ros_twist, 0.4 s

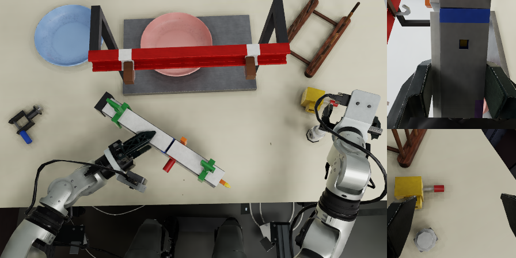R 388 -362 129, 72 -39 -58, -35 -92 18, 83. L 322 72 129, 58 -82 3, 3 -1 -100, 41. Camera 136 -21 830, 28 1 -96, 2 -100 0

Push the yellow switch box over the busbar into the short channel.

right_twist: {linear: {x: 0.038, y: 0.100, z: -0.092}, angular: {x: 0.43, y: 0.21, z: 0.17}}
right_gripper: {position: 0.084}
left_twist: {linear: {x: 0.000, y: 0.000, z: 0.000}, angular: {x: 0.00, y: 0.00, z: 0.00}}
left_gripper: {position: 0.000}
